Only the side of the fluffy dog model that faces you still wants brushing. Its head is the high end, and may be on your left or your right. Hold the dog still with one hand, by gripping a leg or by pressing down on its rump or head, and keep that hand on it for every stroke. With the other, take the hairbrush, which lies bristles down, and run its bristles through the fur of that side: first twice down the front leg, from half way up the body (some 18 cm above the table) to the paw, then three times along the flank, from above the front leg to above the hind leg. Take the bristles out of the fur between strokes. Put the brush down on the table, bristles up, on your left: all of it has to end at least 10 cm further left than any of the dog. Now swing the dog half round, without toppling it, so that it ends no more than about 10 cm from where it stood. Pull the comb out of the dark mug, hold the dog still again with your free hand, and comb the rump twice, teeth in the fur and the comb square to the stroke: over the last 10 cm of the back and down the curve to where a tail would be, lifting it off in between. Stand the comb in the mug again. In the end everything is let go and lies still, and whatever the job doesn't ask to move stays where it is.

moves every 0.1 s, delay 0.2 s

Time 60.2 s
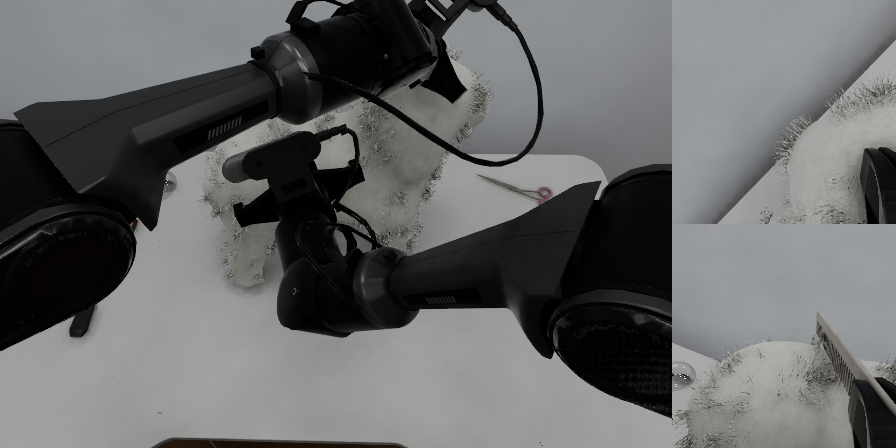C552 R483607357473515595594481530003 L524590380533562571568536437000

R467513486501497481498 L495537496493498506500
R470517488502496474498 L495537496493498506500
R471519488502494471498 L495537497493498506500
R472522487503493470498 L495537497493498506500
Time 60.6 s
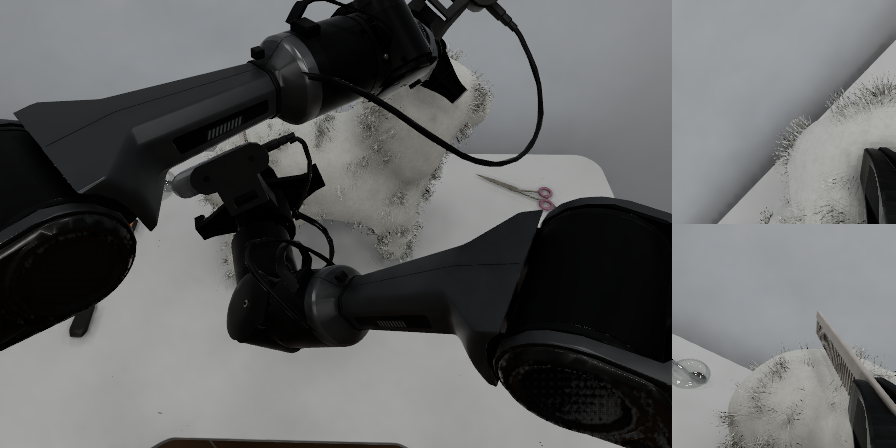C552 R473607354472516595590471531003 L524590380533562571568536437000

R474524486503492469498 L495537496493498506500
R477530484503492469498 L495537497493498506500
R480535483503491469498 L495537497493498506500
R486540483503491470498 L495537497493498506500
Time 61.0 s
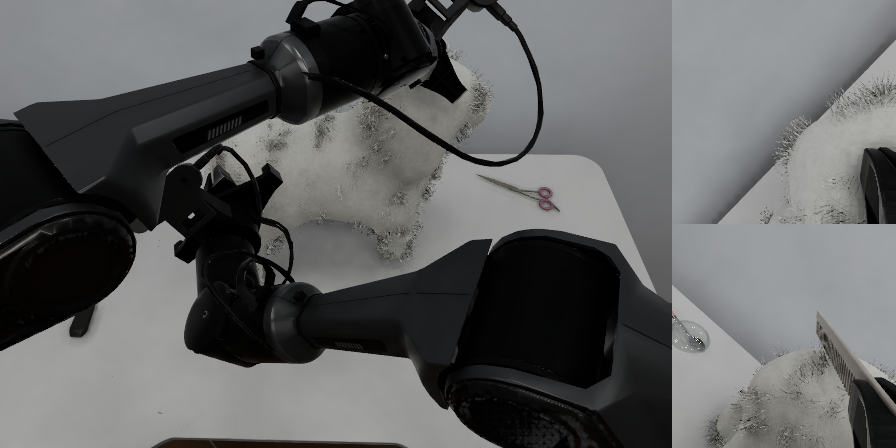C552 R463611351470521593571439536003 L524590380533562571568536437000

R491543484503491470498 L495537496493498506500
R490530486502494479498 L495537497493498506500
R488519487500497486498 L495537497493498506500
R488508484494494493498 L496523497495498505500
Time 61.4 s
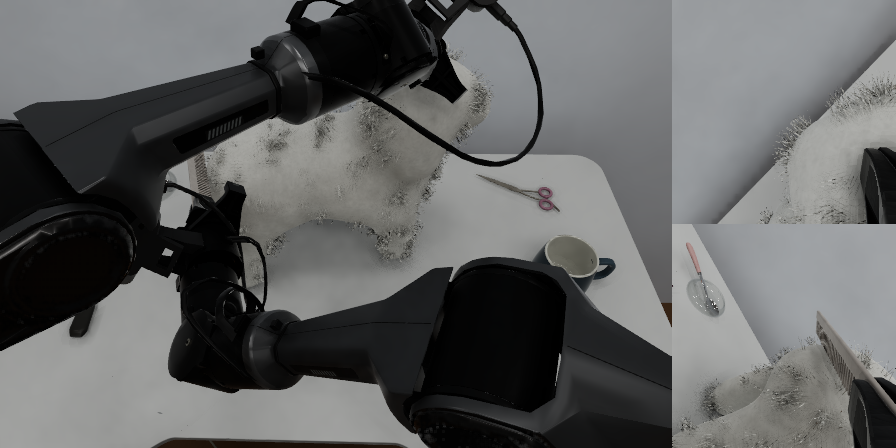C552 R457617347467525591548421539003 L524590380533562571568536437000

R487499480490491497498 L497508498497499504500
R505500472480483500498 L498488500499499502500
R525505464473477501498 L500468501501500500500
R549512460468477500498 L497456496503501499514
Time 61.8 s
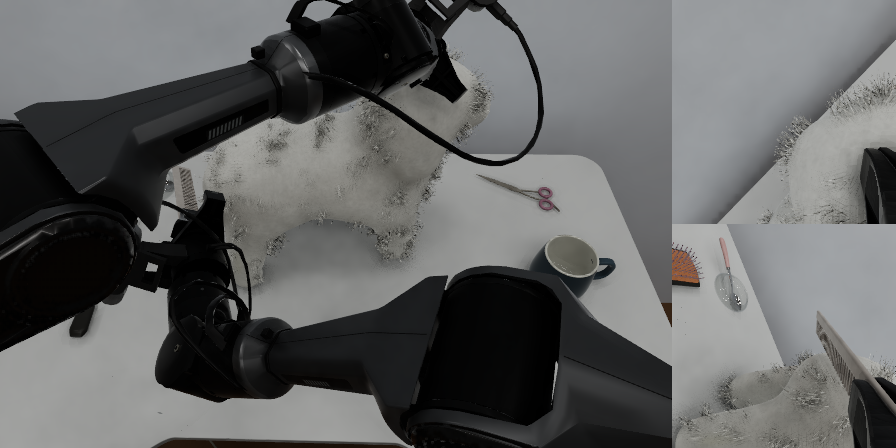C552 R454618343462533586539421547003 L524590380532563571568537437000

R566514462467481499498 L495447491505502497508
R576513470471489497498 L485453477505501497525
R580512477475494495498 L477461465504501497520
R582511489479499494498 L472472456503501498534
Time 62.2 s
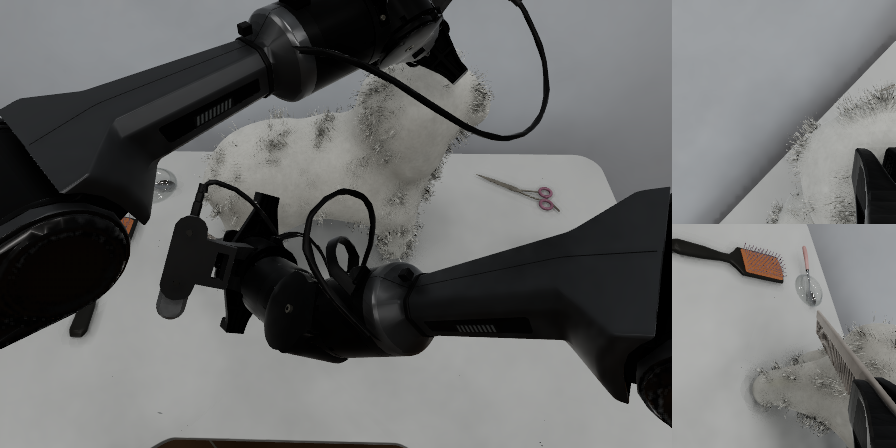C552 R472619331443560556524446581003 L521581378532563571568537437018

R584510498482502493498 L473477454504501498524
R584510504485505492498 L476478458504501498530
R584510507486506491498 L478478462504501497520
R584509509487508489498 L487480476504502497509
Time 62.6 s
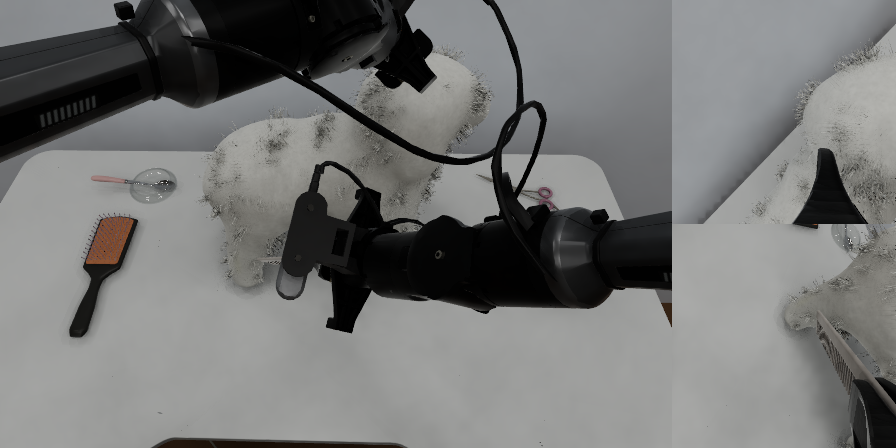C552 R496619330447572545522461589003 L511577365531564571568537437056

R584509510487509488498 L495483487504502497500
R585507512488510487498 L501485495503502498500
R584506513489511487498 L504487497503501498500
R582502515490512487498 L504487498503501498500
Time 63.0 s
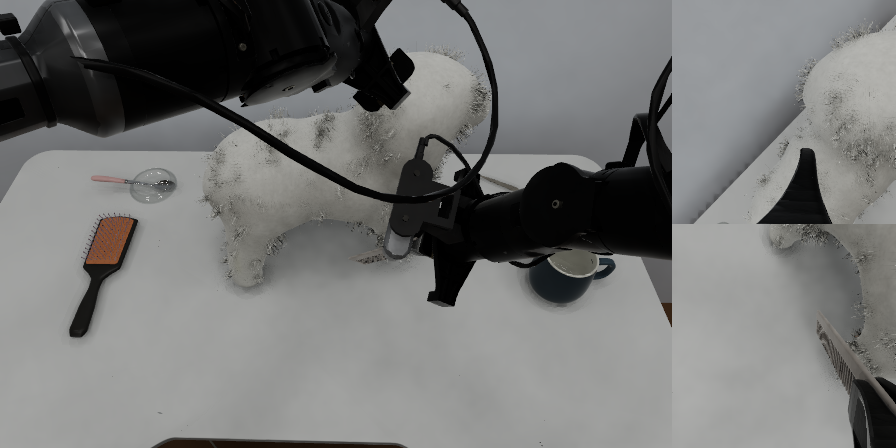C552 R525620334459582540528470591003 L505574358532563571568537437070

R581499518491512487498 L504487498503501498500
R581497519491512487498 L503487499503501498500
R581497518491513487498 L502488499503501498500
R581499516490513487498 L502490500
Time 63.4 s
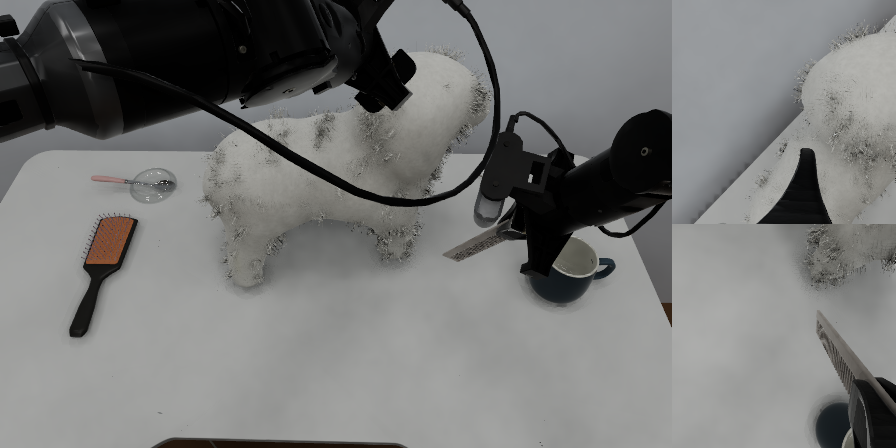C552 R557618341479591535537474589003 L506573358532562572568538437070

R581500515490514486498 L502493500
R565501511491511489498 L502497500
R549502508493509492498 L501498500
R526504502495505496498
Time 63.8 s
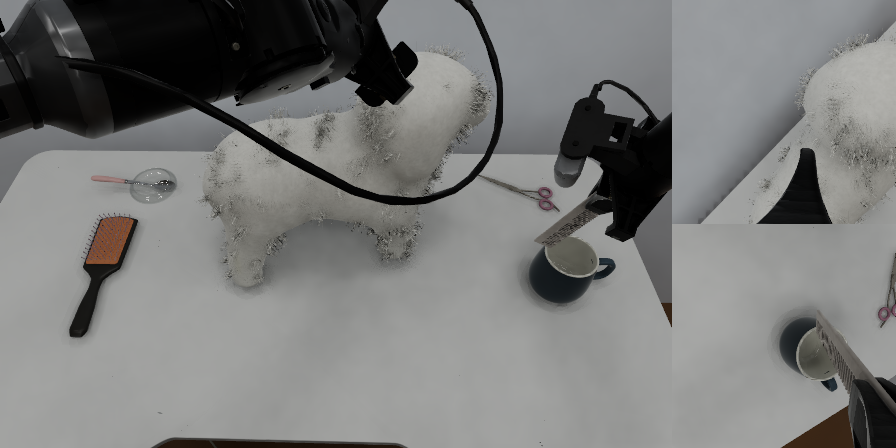C552 R580616346496595530545475586003 L506572357533560572568538437070

R510506499496502499498
R502507498497501500498
R500507498
R500506498
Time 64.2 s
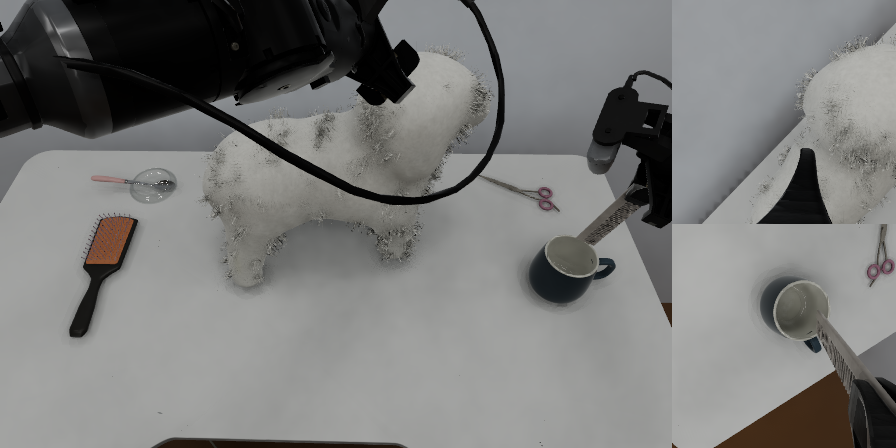C552 R590615347503596527548475584003 L506571357534560573568538437070

R499506498
R499505498
R499503499
hold
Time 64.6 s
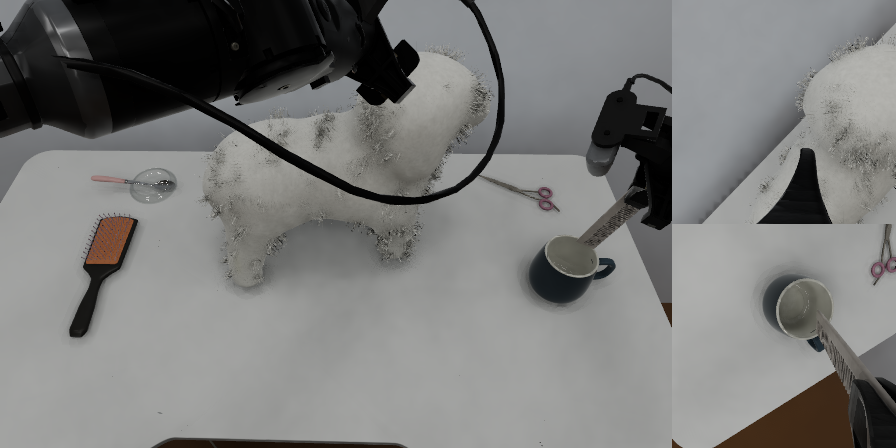C552 R590616347503597526548476584003 L506571357534560573568538437070

hold
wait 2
R500504502498500501498
R500509505496500501498
R501520512491500501498
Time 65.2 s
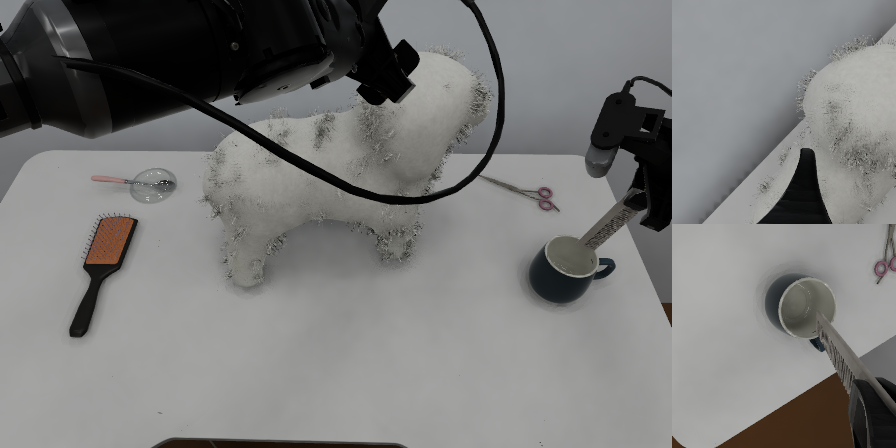C552 R590616347503597525548477584003 L506571357534560573568538437070

R502528516487500502498
R502534517486499502498
R501536515487499502498
R501534511489499501498
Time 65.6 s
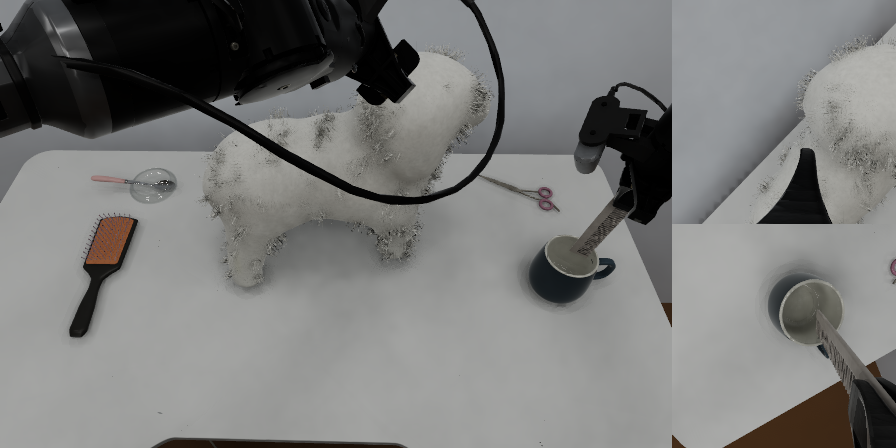C552 R591624352502599515549486586003 L506571357534560573568538437070

R501532508492499501498
R500527505495499501498
R500523502
R499516502
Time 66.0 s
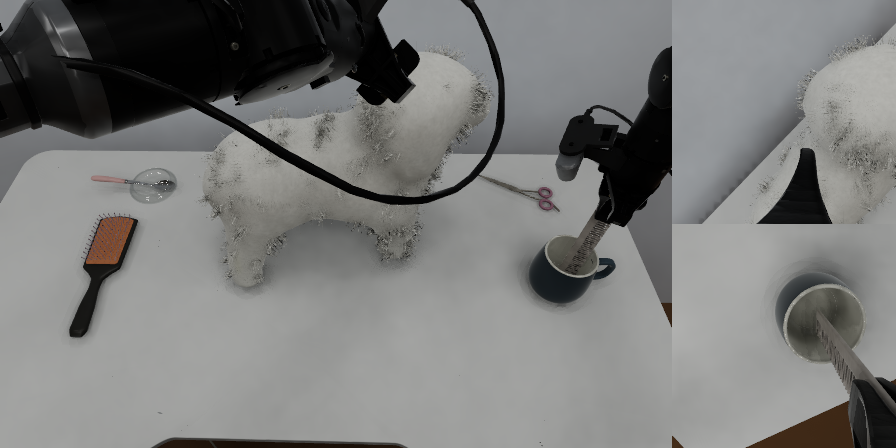C552 R591636356500600503550497587003 L506571357534560573568538437070

R499510502
R499505503502499500533
R499503502502499500533
R499502501501499500522
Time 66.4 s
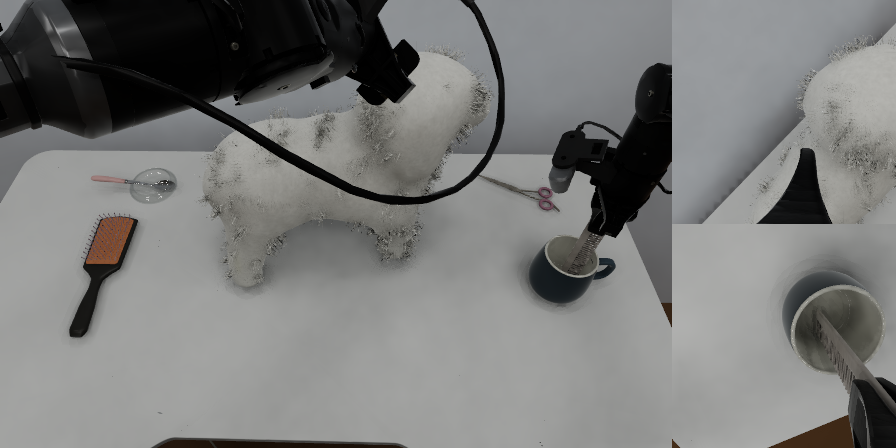C552 R591641355500600500550500587008 L506571357534560573568538437070

R499502500
R499502499
R499502499
R499502499
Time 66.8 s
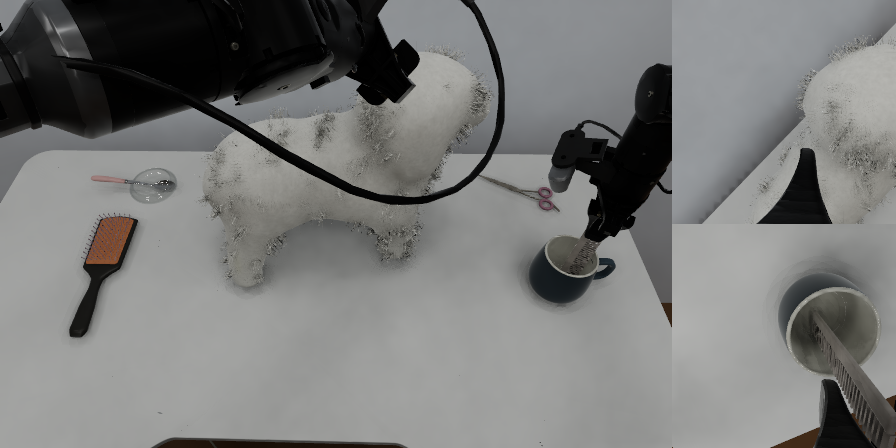C552 R591641356500600501550499587035 L506571357534560573568538437070

R499501500500499500511
R499500500500499500511
R499500500500500500505
hold
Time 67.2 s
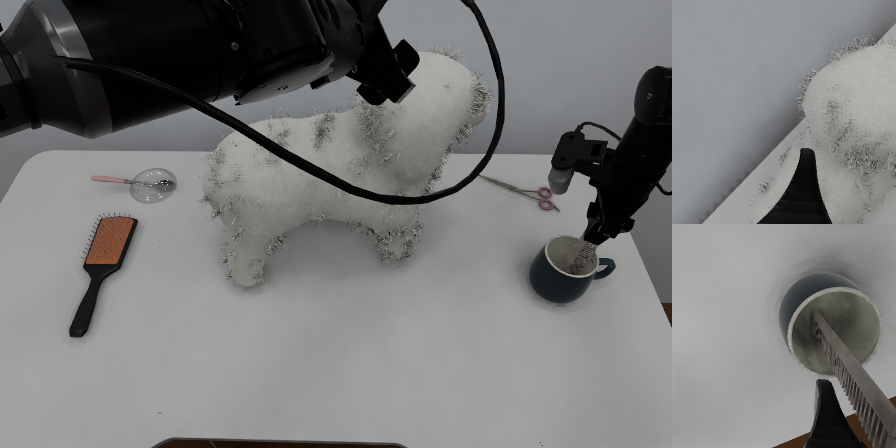C552 R591641356500600501549499587042 L506571357534560573568538437070

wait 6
R500496500
R500493500
R500481499
R500470499
R500459495505500499500
R499453491509500499500
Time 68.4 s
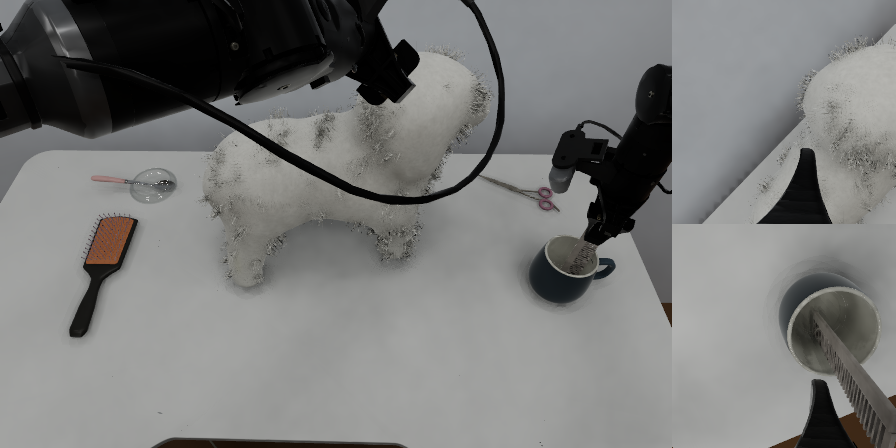C552 R591639355500600501549499587045 L506571357534560573568538437070

R498453483514500499500
R498455478517500498500
R499464482516500498500
R499473488513500498500
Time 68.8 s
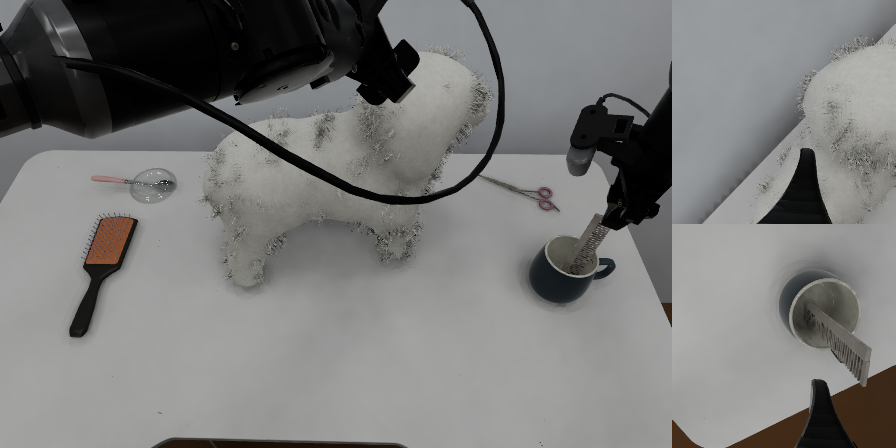C552 R590624350501599513549488586045 L506571357534560573568538437070

R500484496508500499500
R501491499504500499500
R502495501
R501496501
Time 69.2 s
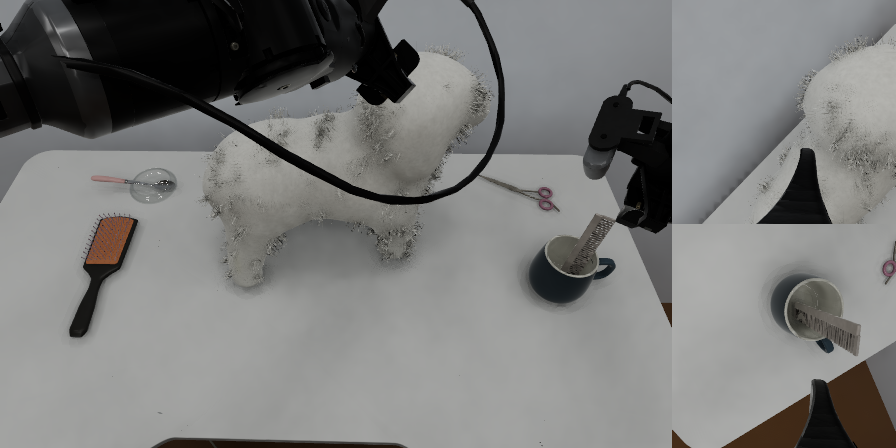C552 R590617347502597523549479585045 L506571357534560573568538437070

R501496501
R502496501
R502497501
R501498501
hold
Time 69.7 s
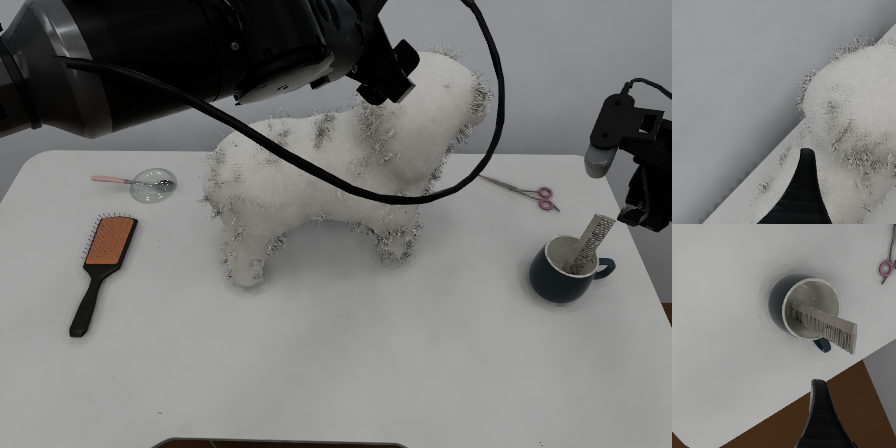C552 R590617347503597524549478584045 L506571357534560573568538437070

hold
hold
hold
hold
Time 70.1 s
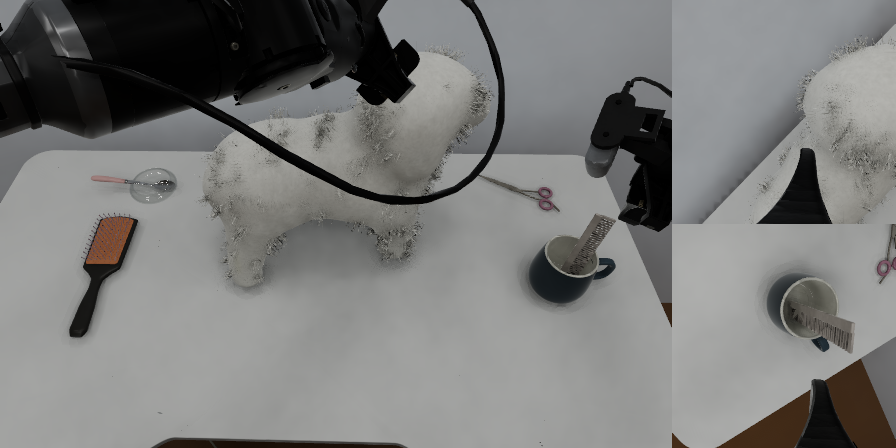C552 R590617347503597524549478584045 L506571357534560573568538437070

hold
hold
hold
hold
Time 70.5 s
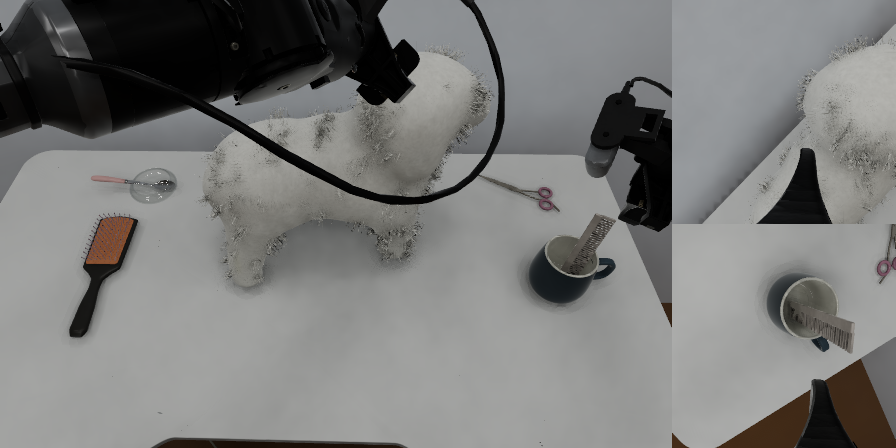C552 R590617347503597524549478584045 L506571357534560573568538437070

hold
hold
hold
hold
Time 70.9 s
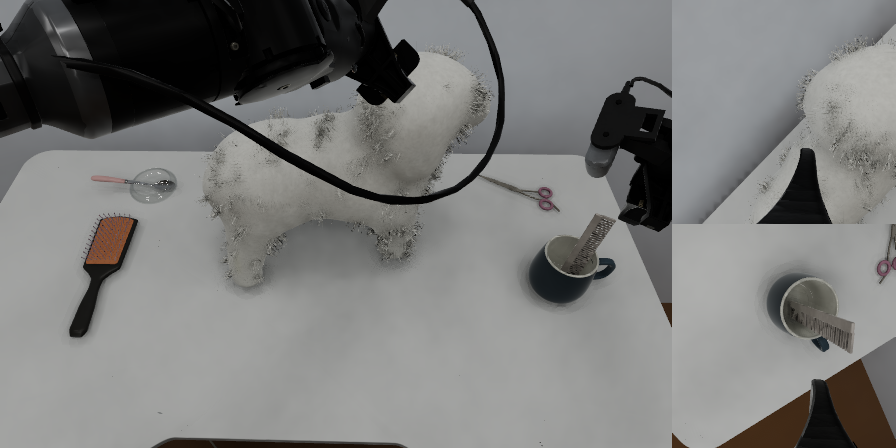C552 R590617347503597524549478584045 L506571357534560573568538437070

done
